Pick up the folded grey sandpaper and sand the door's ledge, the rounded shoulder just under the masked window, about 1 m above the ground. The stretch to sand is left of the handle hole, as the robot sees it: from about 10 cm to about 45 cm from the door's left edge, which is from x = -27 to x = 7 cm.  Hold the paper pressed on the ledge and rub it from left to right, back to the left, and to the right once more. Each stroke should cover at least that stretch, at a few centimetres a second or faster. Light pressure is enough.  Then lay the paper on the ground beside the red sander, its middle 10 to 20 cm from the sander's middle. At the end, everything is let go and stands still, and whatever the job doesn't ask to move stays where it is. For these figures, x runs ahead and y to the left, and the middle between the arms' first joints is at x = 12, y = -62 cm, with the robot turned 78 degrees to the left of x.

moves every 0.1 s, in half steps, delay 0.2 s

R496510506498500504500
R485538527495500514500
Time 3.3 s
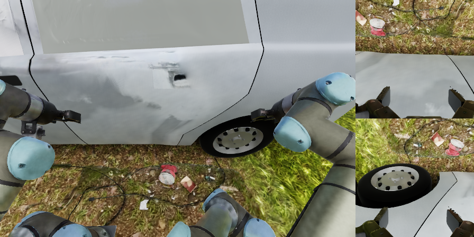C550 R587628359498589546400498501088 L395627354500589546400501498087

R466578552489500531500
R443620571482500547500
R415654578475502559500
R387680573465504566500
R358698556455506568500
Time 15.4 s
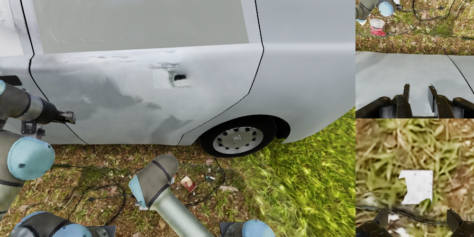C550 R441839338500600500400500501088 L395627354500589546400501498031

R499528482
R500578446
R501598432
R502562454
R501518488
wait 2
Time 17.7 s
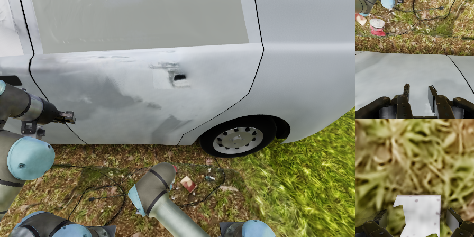C550 R441853329500600500400500501088 L395627354500589546400501498031

hold
R500502500
hold
R500504500
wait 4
R500502500
hold
hold
R500502500
hold
hold
R500500500
hold
R500498500
R500496498
R500494498
R500494500
R496496502
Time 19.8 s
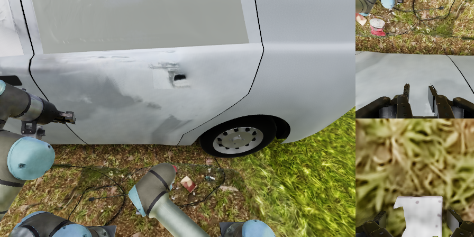C550 R441854329500600500400500501088 L395627354500589546400501498031

R496496502
R494490504
R494482504
R494486502
R496492502
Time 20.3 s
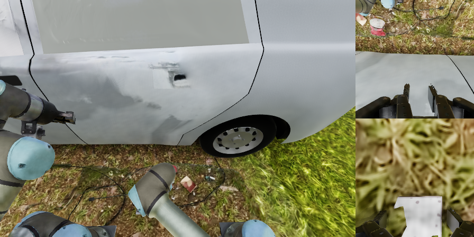C550 R441853329500600500400500501088 L395627354500589546400501498031

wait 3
R500500500
R502502500
R502504498
R502504498
R504504498
R502504498
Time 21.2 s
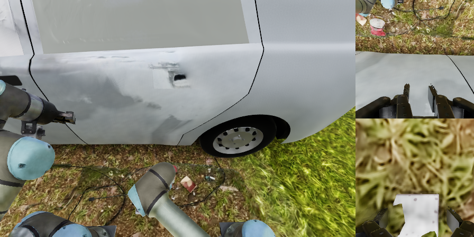C550 R440852329500600500400500501088 L395627354500589546400501498031

R502504498
hold
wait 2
R502500500500500500484
R500500500500500500484
R500500500500500500471
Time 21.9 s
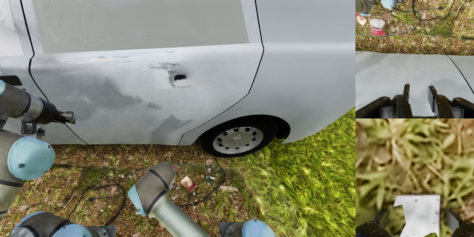C550 R441852329500600500400500501088 L395627354500589546400501498031

R500500502500500500485
R500500500500500500488
R500500502500500500490
R500500500500500500490
R500500500500500500490
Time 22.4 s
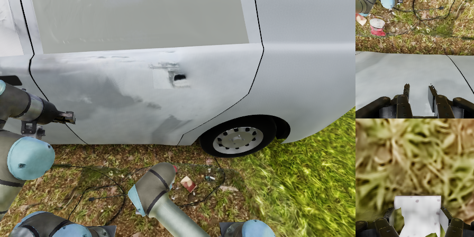C550 R441852329500600500400500501069 L395627354500589546400501498031

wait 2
R496452500498502506490
R492404498495504512490
R486366503495504518490
R482366503495502518490
R480368503499502520490
R476368503499502520490
R474368503501502524490
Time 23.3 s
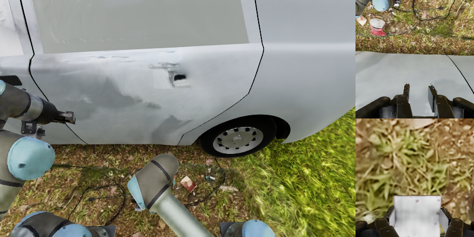C550 R439830328489599497401490504069 L395627354500589546400501498031

R472368503501500524490
R470368503503500526490
R466370504505498526490
R464370504507498526490
R462370504507496526490
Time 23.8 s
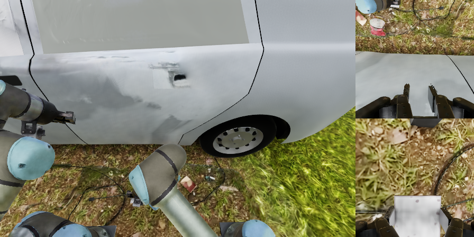C550 R433800328471596497404471504069 L395627354500589546400501498031

R462370502509496528490
R460370502509494528490
R460372498511494528490
R460370498511492528490
R460372496511492528490
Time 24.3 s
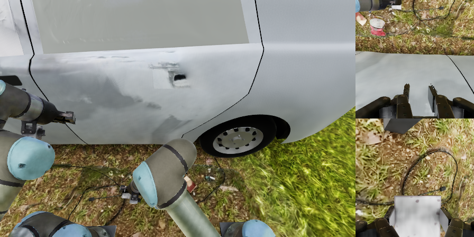C550 R425771328452588502412452499069 L395627354500589546400501498031

R458370494513492527490
R460370494513492527490
R460370490515490527490
R461372488515488527490
R461372488515490527490
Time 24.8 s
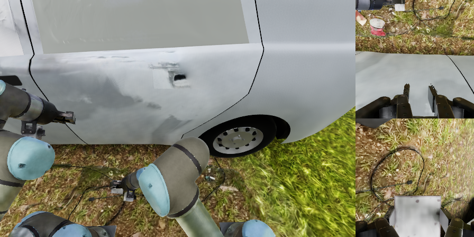C550 R416742327434575506425435488069 L395627354500589546400501498031

R463370486515490529490
R463370486515488529490
R465370484517488527490
R465370486517488527490
R467366485517488529490
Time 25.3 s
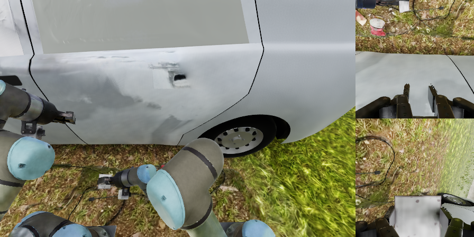C550 R407713324418557508443422473069 L395627354500589546400501498031

R469368487517488529490
R471366489519488529490
R474366493519488529490
R476366495521486531490
R478366501521488531490
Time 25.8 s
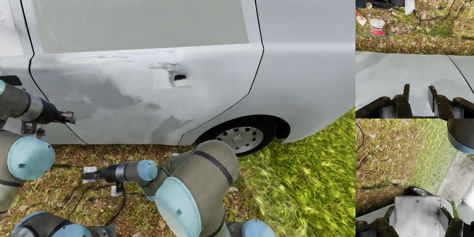C550 R400684322407536506465417458069 L395627354500589546400501498031

R479366513523488531490
R481366521525488531490
R486374543527488531490
R489384557527490531490
R493404574517494519490
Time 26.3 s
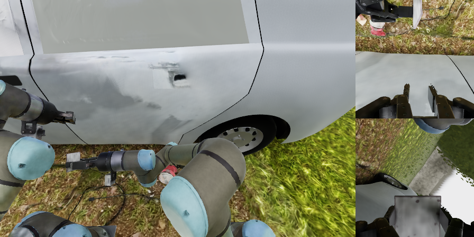C550 R395654324401512500490421440069 L395627354500589546400501498031

R495418576506498508490
R499438566
R500448550
R501466532
R501472524
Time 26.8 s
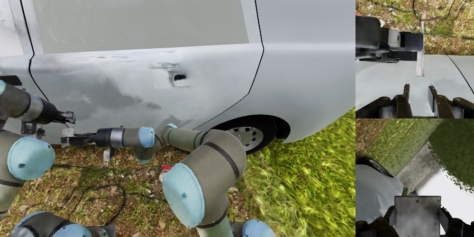C550 R393634339400501498500426433069 L395627354500589546400501498031

R500484510
R500490504
R500496498
R500496498
R500496500
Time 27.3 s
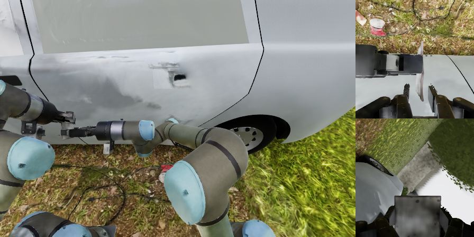C550 R393631343400501498500426433069 L395627354500589546400501498031

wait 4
R500498500
R498496502
R498494504
R498494504
R498496504
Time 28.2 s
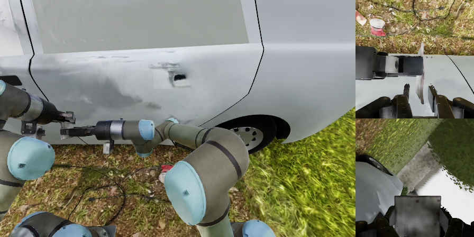C550 R393630344400501498501426433069 L395627354500589546400501498031

R498494504
R498496504
R498496504
R498496504
R498498504
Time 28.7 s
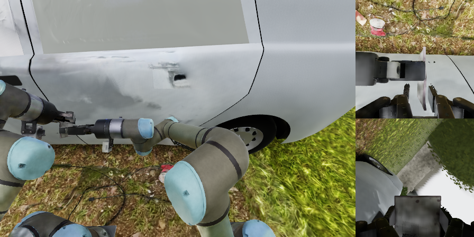C550 R393629344400501498501426433069 L395627354500589546400501498031

R500498504
R500498504
R500498506
R500498506
R500498506
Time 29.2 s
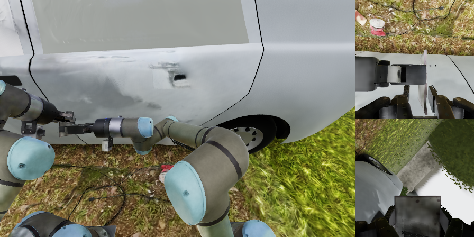C550 R393628345400501498501426433069 L395627354500589546400501498031

L500500500500500500470
L500500500500500500470
R500500502 L500500500500500500470
L500500500500500500487
L502500500500500500494
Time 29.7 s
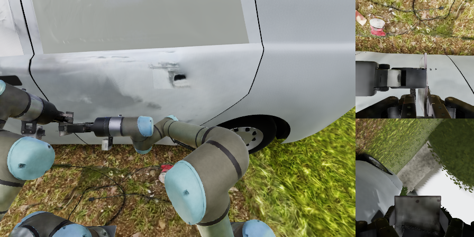C550 R393627345400501498501426433069 L395627354499589546400500498010

L502500500500500500494
L502500500500500500495
hold
hold
R500500502500500500514
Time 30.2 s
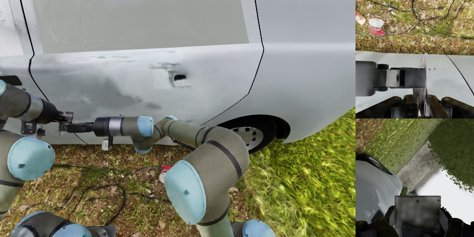C550 R393627346400501498501426433069 L395627354499588547400500497006

R502500502500500500512
R510502500500500500512
R518504499500500500505
R526506495
R530506495
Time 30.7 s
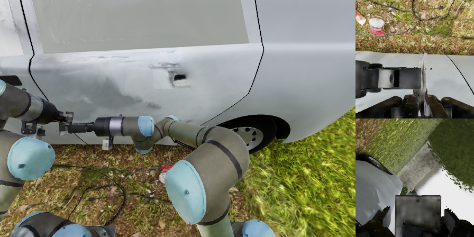C550 R393627346400501498501426433081 L395627354499588547400500498006

R522504495
R528484493506500500500 L487486515510504502495
R536464490512500499500 L475472531520508505495
R546452490516500499507 L466462542526510509495
R546452494516502499507 L468462541526510509495
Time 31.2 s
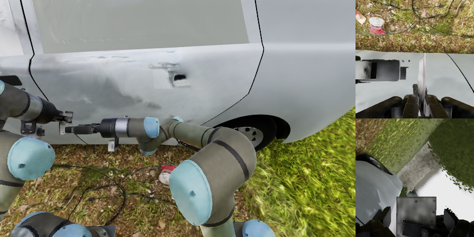C550 R399626344400501498501428431081 L394625355499587550400500499006

R544452496514502499507 L466464540527510511495
R544450498514502499500 L466464540527512511495
R542450502512504499500 L466464540525510515495
R544450504512504499500 L466464540525510515495
R542450508512506499500 L468464537525510517495
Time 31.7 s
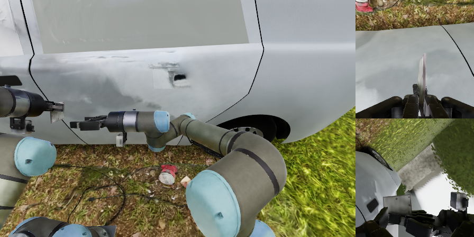C550 R410615343400502499500436423088 L387616364498574567401491507005

R542450508512506499500 L466464536525510517495
R540450510510508500500 L468464535523508519495
R541450512510508500500 L466464536523506519495
R541450514510508498500 L468464535523506521495
R541450516510508498500 L466464536523506521495
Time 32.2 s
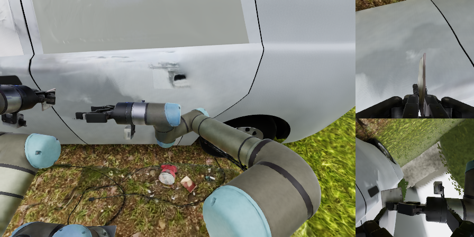C550 R419603345400502504495444417088 L379607373495558581404476511005

R539450516510508498500 L465464534523506523495
R539450516510508500500 L465464534521506523495
R539448516510510500500 L465464532521504525495
R539446518510510498500 L467464533521504525495
R537446520510512498500 L465462532523502525495
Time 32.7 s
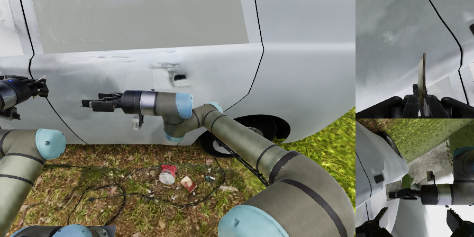C550 R428591348401503511489451414088 L372599381490541591410457509005

R539448520510510498500 L465464532521502525495
R539450520508512498500 L465464530521500525495
R539448520508512498500 L467464531521500527495
R537448520508512498500 L467462529521500527495
R539448520508512498500 L467462529521498529495
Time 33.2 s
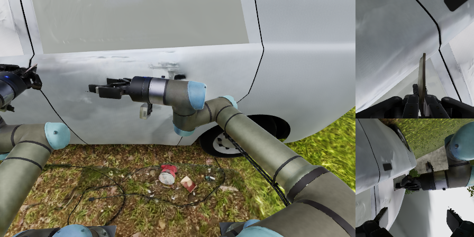C550 R437579353402504520481457412088 L364590388485522596421439502005

R539448520508512496500 L467460528521498527495
R539448520508512496500 L467462528521496527495
R539450520508512496500 L467460526521496527495
R539450520508512498500 L469462525521494529495
R539450520508514496500 L469462523523492529495
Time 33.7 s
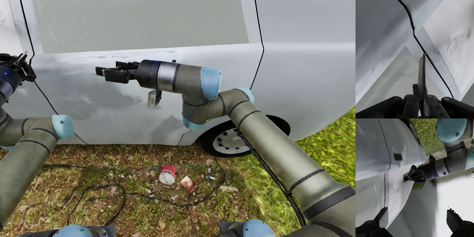C550 R446567357404505529471464411088 L357581394481501598436424489005

R539450520508514496500 L469464521523492529495
R525470511504508498500 L479476513515494517495
R510488506 L490490506506498508495
hold
hold
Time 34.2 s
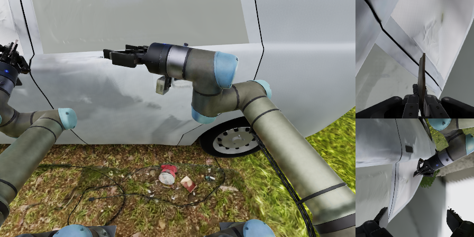C550 R454558361408505538463469413088 L351573399478482596453416474005

hold
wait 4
L497506514502500498495
L492524552508498494495
L489552601515498487495
L492580630519498483495
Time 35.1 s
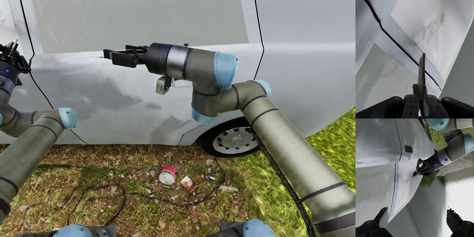C550 R453558361407505537463469413088 L351574401478481596452417472005

L496600632521498481495
L501602610519498483495
L503578572513498487495
L503538530506500494495
L502510506
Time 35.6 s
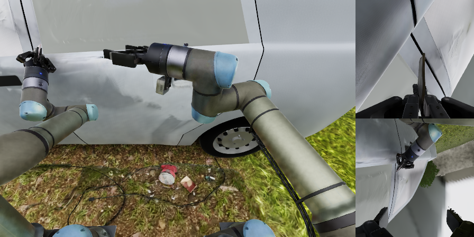C550 R453558361407505537463469413088 L349593426473470591443428460005

hold
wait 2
L504508504
L508516508
L512518509
L514516507
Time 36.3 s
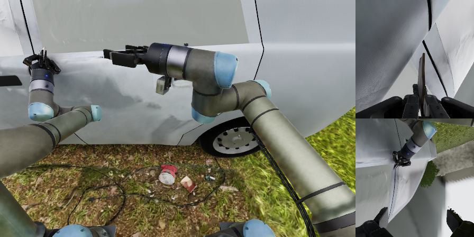C550 R453558361407505537463469413088 L350596429473469591442430459005

L518508505
L522506505
L528504505
L534500502
L538500502
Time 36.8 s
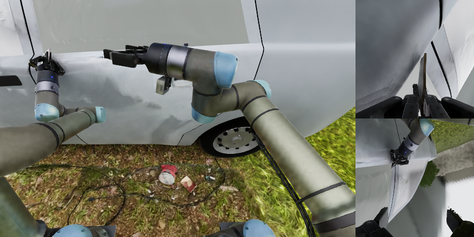C550 R453558361407505537463469413088 L353598430472469591442430458006

L538500502
L536500502
L538500502
L538500502
L536500500
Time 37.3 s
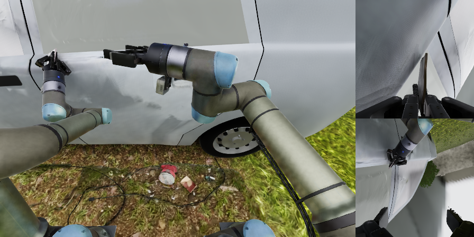C550 R453558361407505537463469413088 L360598430472469591442430458006

L536500500
L536500502
L538500502
L538500502
L538500502
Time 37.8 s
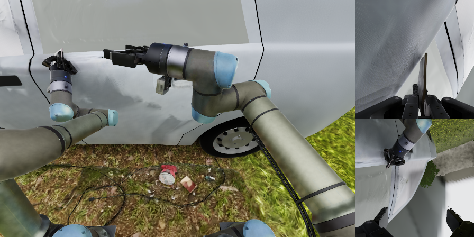C550 R453558361407505537463469413088 L368597430472469591442430458006

L538500502
L538500502
L536500500
L536500500
L536500500
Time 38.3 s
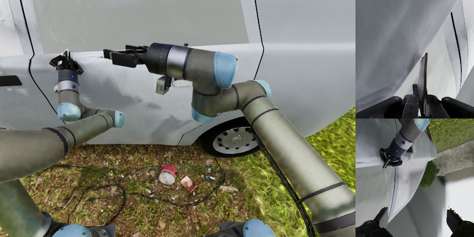C550 R453558361407505537463469413088 L375597430472469591442430458006

L538500502
L536500502
L538500502
L538500502
L538500502
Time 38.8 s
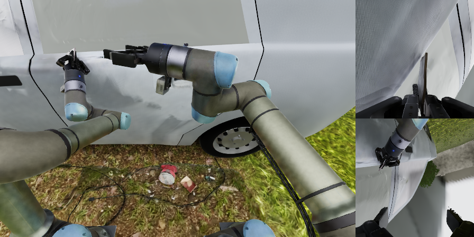C550 R453558361407505537463469413088 L382597430472469591442430458006

L536500500
L536500502
L538500502
L538500502
L538500502
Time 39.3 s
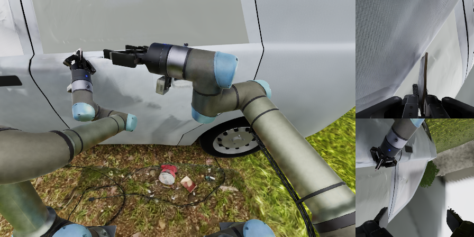C550 R453558361407505537463469413088 L389596430472469591442430458006

L538500502
L540500502
L540500502
L536500504
L536500504
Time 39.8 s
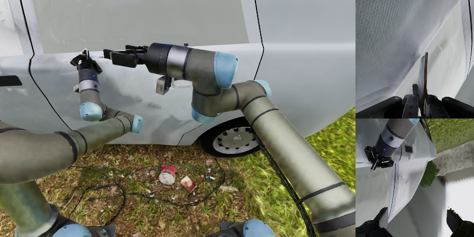C550 R453558361407505537463469413088 L397596430472469591442430458006

L536500504
L538500504
L536500504
L536502502
L538502502
